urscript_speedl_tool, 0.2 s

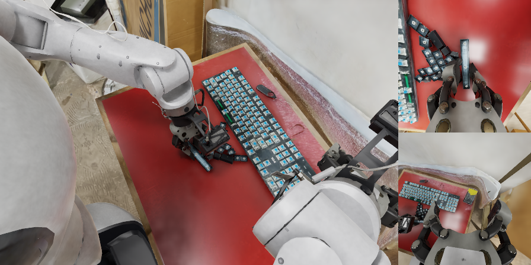R 265 427 176, 64 56 53, 65 -2 -76, 121. L -9 700 348, 26 91 -34, -80 0 -60, 17. Camera 713, 0 86 51, 100 0 0

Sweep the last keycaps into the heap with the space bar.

speedl(in_tool([0.000, 0.000, 0.000, 0.00, 0.00, 0.00]), a=5) # right
rq_move(0) # right
speedl(in_tool([0.011, -0.045, 0.008, -0.12, -0.01, 0.23]), a=5) # left
rq_move(255) # left
